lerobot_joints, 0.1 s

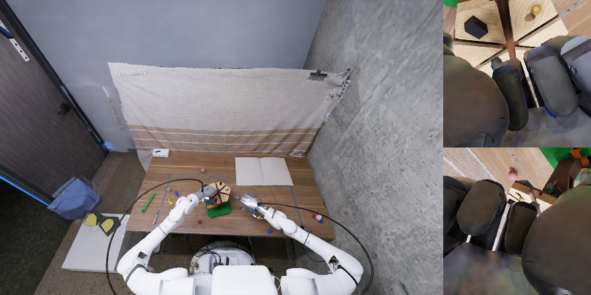R joints -46 -75 -34 -132 -38 -4 2, 479 -66 193, 27 41 -87, -80 -41 -44, 56, tips -18 -134 239, -18 -198 239, 4 -138 136, 28 -137 128, 36 -151 114. L joints 39 58 29 -130 29 11 -38, 499 86 215, 1 -20 -98, 97 -24 6, 52, tips -60 138 223, -57 198 224, -24 140 124, -1 144 121, 16 150 113. Camera -42 73 1317, 67 -2 -74, -2 -100 1
{"right_j1.pos": -45.9, "right_j2.pos": -75.1, "right_j3.pos": -34.0, "right_j4.pos": -132.3, "right_j5.pos": -38.3, "right_j6.pos": -3.7, "right_j7.pos": 1.9, "right_grip.pos": 60, "right_thumb_x.pos": -18.3, "right_thumb_y.pos": -133.7, "right_thumb_z.pos": 238.9, "right_index_x.pos": -17.6, "right_index_y.pos": -198.0, "right_index_z.pos": 239.0, "right_middle_x.pos": 3.7, "right_middle_y.pos": -138.3, "right_middle_z.pos": 136.1, "right_ring_x.pos": 28.2, "right_ring_y.pos": -136.9, "right_ring_z.pos": 127.8, "right_little_x.pos": 36.3, "right_little_y.pos": -150.8, "right_little_z.pos": 114.1, "left_j1.pos": 39.5, "left_j2.pos": 58.2, "left_j3.pos": 28.6, "left_j4.pos": -130.1, "left_j5.pos": 28.6, "left_j6.pos": 11.4, "left_j7.pos": -38.1, "left_grip.pos": 54, "left_thumb_x.pos": -60.4, "left_thumb_y.pos": 138.0, "left_thumb_z.pos": 223.0, "left_index_x.pos": -57.5, "left_index_y.pos": 198.1, "left_index_z.pos": 223.8, "left_middle_x.pos": -24.2, "left_middle_y.pos": 140.1, "left_middle_z.pos": 124.4, "left_ring_x.pos": -0.8, "left_ring_y.pos": 144.2, "left_ring_z.pos": 121.4, "left_little_x.pos": 16.0, "left_little_y.pos": 150.4, "left_little_z.pos": 113.2}

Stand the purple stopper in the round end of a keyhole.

{"right_j1.pos": -48.3, "right_j2.pos": -79.7, "right_j3.pos": -30.3, "right_j4.pos": -128.2, "right_j5.pos": -34.5, "right_j6.pos": 2.1, "right_j7.pos": -0.9, "right_grip.pos": 62, "right_thumb_x.pos": -18.1, "right_thumb_y.pos": -134.5, "right_thumb_z.pos": 238.7, "right_index_x.pos": -17.6, "right_index_y.pos": -198.0, "right_index_z.pos": 239.0, "right_middle_x.pos": 3.6, "right_middle_y.pos": -138.3, "right_middle_z.pos": 135.9, "right_ring_x.pos": 28.3, "right_ring_y.pos": -136.8, "right_ring_z.pos": 127.9, "right_little_x.pos": 36.3, "right_little_y.pos": -150.9, "right_little_z.pos": 114.0, "left_j1.pos": 37.8, "left_j2.pos": 59.2, "left_j3.pos": 27.3, "left_j4.pos": -128.7, "left_j5.pos": 26.3, "left_j6.pos": 8.1, "left_j7.pos": -38.6, "left_grip.pos": 98, "left_thumb_x.pos": -66.0, "left_thumb_y.pos": 124.2, "left_thumb_z.pos": 222.8, "left_index_x.pos": -65.4, "left_index_y.pos": 216.4, "left_index_z.pos": 222.3, "left_middle_x.pos": -24.2, "left_middle_y.pos": 140.2, "left_middle_z.pos": 124.3, "left_ring_x.pos": -0.8, "left_ring_y.pos": 144.2, "left_ring_z.pos": 121.4, "left_little_x.pos": 16.0, "left_little_y.pos": 150.4, "left_little_z.pos": 113.2}
